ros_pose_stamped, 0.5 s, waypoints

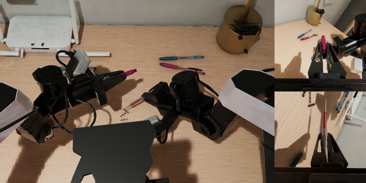R 352 -85 62, 54 60 -59, 45 39 80, 8. L 371 -18 167, 36 -93 -9, -84 -36 40, 10. Camera -11 7 851, 44 -8 -90, -13 -99 3
right_pose: {position: {x: 0.3523, y: -0.0853, z: 0.0617}, orientation: {x: 0.352, y: 0.820, z: 0.427, w: 0.143}}
right_gripper: {position: 0.0082}
left_pose: {position: {x: 0.3712, y: -0.0178, z: 0.1667}, orientation: {x: 0.681, y: -0.282, z: 0.465, w: 0.490}}
left_gripper: {position: 0.0103}

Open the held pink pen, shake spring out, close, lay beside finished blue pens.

right_pose: {position: {x: 0.3852, y: -0.1223, z: 0.0931}, orientation: {x: 0.393, y: 0.764, z: 0.508, w: 0.059}}
right_gripper: {position: 0.0000}
left_pose: {position: {x: 0.3712, y: -0.0176, z: 0.1668}, orientation: {x: 0.681, y: -0.282, z: 0.465, w: 0.490}}
left_gripper: {position: 0.0000}
